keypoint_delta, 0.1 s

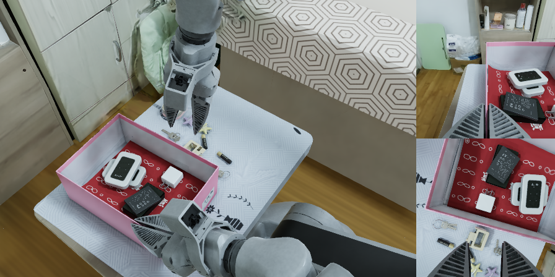R -47 630 549, -12 99 4, -95 -13 27, 45. L -128 686 338, -72 52 46, 54 0 84, 4. Camera 787, 0 78 63, 100 0 0

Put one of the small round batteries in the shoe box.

R510512531515499501502504484 L500500500497500496502500504
